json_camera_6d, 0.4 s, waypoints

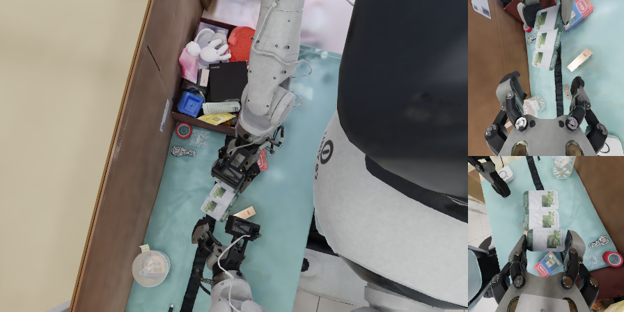R -12 65 1020, -35 77 54, -83 -52 20, 73. L -39 176 974, -18 -57 80, 84 34 43, 92. Camera 1148, 0 -16 -99
{"right": {"position": [-0.012, 0.065, 1.020], "rotation": [-0.430, 0.376, -0.820, -0.831, -0.520, 0.197], "gripper": 0.073}, "left": {"position": [-0.039, 0.176, 0.974], "rotation": [0.516, -0.746, -0.420, 0.838, 0.338, 0.428], "gripper": 0.092}}

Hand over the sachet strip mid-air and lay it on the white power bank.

{"right": {"position": [-0.023, 0.069, 1.012], "rotation": [-0.274, 0.474, -0.837, -0.929, -0.357, 0.101], "gripper": 0.067}, "left": {"position": [-0.047, 0.185, 0.962], "rotation": [0.316, -0.807, -0.498, 0.949, 0.268, 0.168], "gripper": 0.092}}
